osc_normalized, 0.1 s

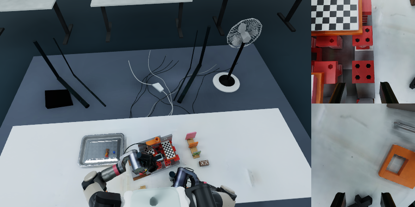R 159 -163 77, 7 -2 -100, -86 -51 -5, 46. L 295 -19 130, 14 -49 -86, -97 -26 -1, 45. Camera -96 -14 1426, 57 -3 -82, -8 -100 -2

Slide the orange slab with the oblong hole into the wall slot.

[-0.032, -0.029, -0.013, 0.000, 0.002, -0.056, -0.92, 0.000, 0.000, 0.000, 0.000, 0.000, 0.000, -0.92]
